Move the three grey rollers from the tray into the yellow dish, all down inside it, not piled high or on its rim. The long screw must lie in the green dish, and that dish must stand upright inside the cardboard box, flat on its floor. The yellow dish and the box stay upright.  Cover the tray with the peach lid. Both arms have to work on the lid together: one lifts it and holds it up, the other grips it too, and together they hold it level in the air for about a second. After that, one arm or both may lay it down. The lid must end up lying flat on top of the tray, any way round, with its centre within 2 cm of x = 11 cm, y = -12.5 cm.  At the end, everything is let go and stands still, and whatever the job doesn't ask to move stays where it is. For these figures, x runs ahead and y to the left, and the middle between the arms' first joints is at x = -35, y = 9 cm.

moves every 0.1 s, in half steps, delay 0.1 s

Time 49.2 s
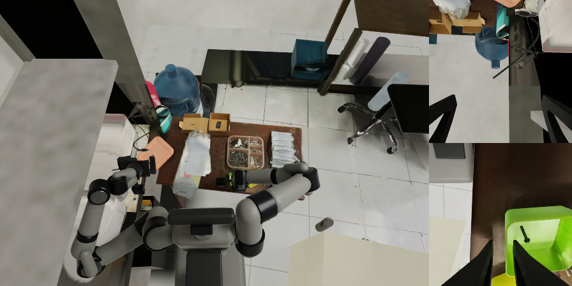C562 R524819354501599512496488599020e574710322 L422729352499561579400501498089e387742258

R492500506
R490500505501496502480
R494500505501496502480
R498500501500498500493
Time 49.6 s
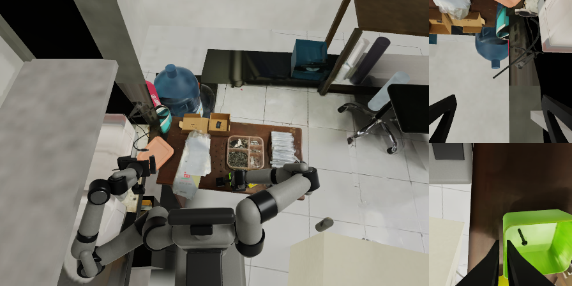C562 R523819354500599513494487599004e574710322 L422729352499561579400501498089e387742258

hold
hold
hold
R502488501
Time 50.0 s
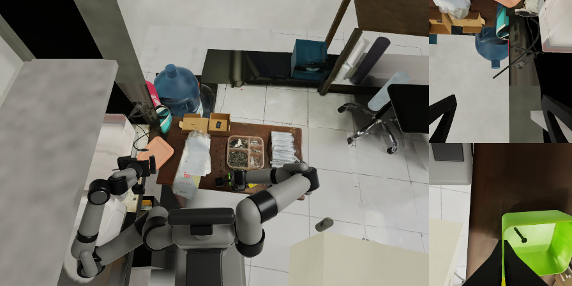C562 R522819354500599513494487599002e573709322 L422729352499561579400501498089e387742258

R500476500
R502468501
R501474496
R507476496
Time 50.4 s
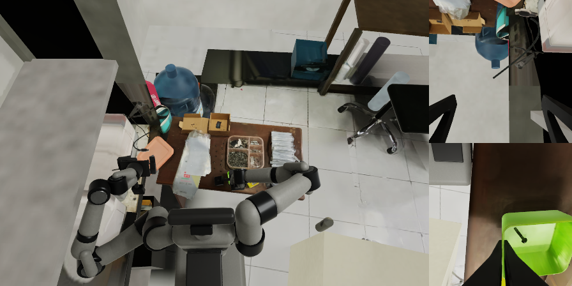C562 R521815355499599514492486599002e573707322 L422729352499561579400501498089e387742258

R506472493
R504468495
R507468496
R506468495
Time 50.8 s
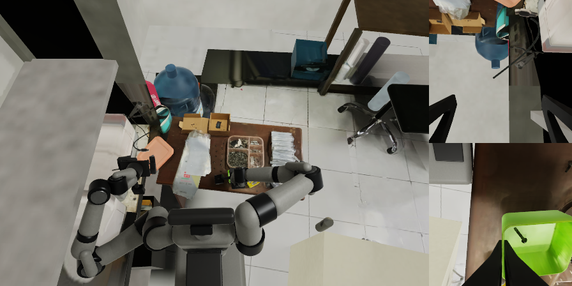C562 R521809355499599514492486599002e574702320 L422729352499561579400501498089e387742258

R506472495
R505484497
R506494495
R504500493
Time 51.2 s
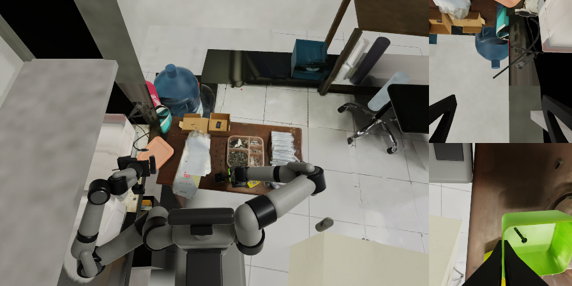C562 R522806355499599514492486599002e575700318 L422729352499561579400501498089e387742258

R504500493
R502500492
R504498495
R502500494
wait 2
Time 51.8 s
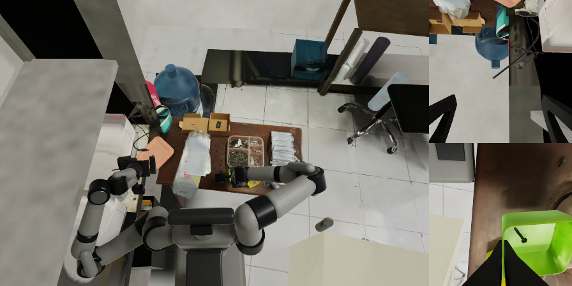C562 R522806355500599513493487599002e575700318 L422729352499561579400501498089e387742258

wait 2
R499500512502498501499e499502502
R492500541506496500499e494508513
R479496586513490500499e486516527
R464492631521486500499e475528543
R442486654524482503499e465538554
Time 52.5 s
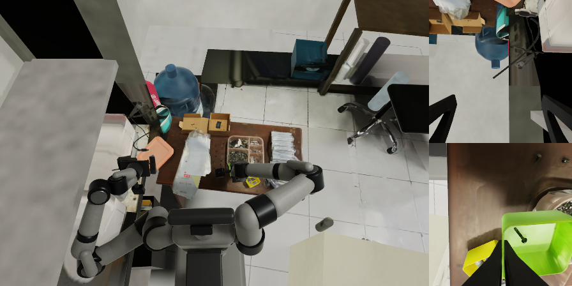C562 R522805366501598519491481598002e573702321 L422729352499561579400501498089e387742258

R429480669524482503499e457546560
R425468678524486503499e448552562
R418460678522490502499e440558562
R424458667518494503499e433562557
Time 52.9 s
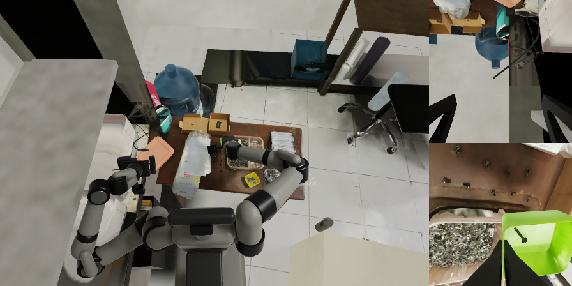C562 R511798403498593536483464592002e565710332 L422729352499561579400501498089e387742258

R435462650513500504499e429562550
R454474628507506504499e427560543
R470492602499512504499e425560536
R483514572489516503499e425556528
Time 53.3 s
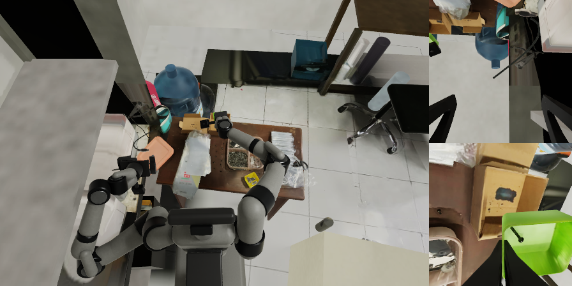C562 R503789434499589545488455589002e551721342 L422729352499561579400501498089e387742258

R491534543482516505499e429550521
R495552517478514504499e435544514
R498560499476514503499e443538510
R494560486476510503499e450530506
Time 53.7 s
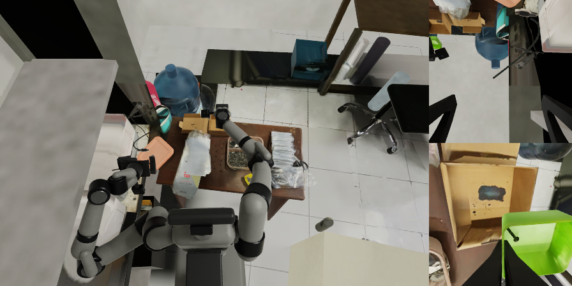C562 R505796443503595532503468595002e538731346 L422729352499561579400501498089e387742258

R489548482480506503499e463520504
R487530486487502502499e477512501
R488512492e489506501
R490502497
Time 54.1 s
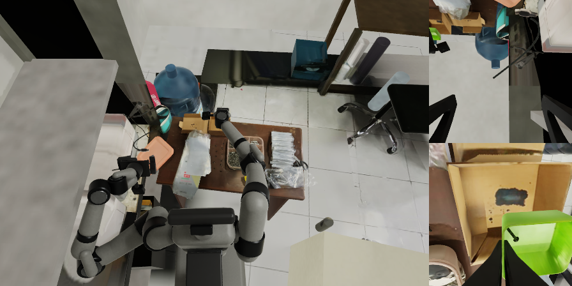C562 R505803441503597523507477597002e533734347 L422729352499561579400501498089e387742258

R494502500
R496502499
R494500500
R494502500
R494500500
hold
